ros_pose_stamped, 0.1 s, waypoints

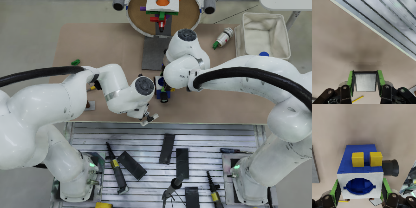R 357 7 97, -3 21 -98, -99 -10 1, 72. L 263 149 41, 20 21 -96, -61 79 5, 43. Camera -245 18 1165, 42 2 -91, 2 -100 -1
right_pose: {position: {x: 0.3567, y: 0.0074, z: 0.0969}, orientation: {x: -0.738, y: 0.666, z: 0.080, w: 0.069}}
right_gripper: {position: 0.0717}
left_pose: {position: {x: 0.2626, y: 0.1494, z: 0.0407}, orientation: {x: -0.315, y: 0.937, z: 0.069, w: 0.132}}
left_gripper: {position: 0.0433}

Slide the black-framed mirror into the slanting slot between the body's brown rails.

right_pose: {position: {x: 0.3561, y: 0.0075, z: 0.0964}, orientation: {x: -0.741, y: 0.664, z: 0.077, w: 0.070}}
right_gripper: {position: 0.0319}
left_pose: {position: {x: 0.2536, y: 0.1486, z: 0.0463}, orientation: {x: -0.241, y: 0.954, z: 0.085, w: 0.156}}
left_gripper: {position: 0.0027}
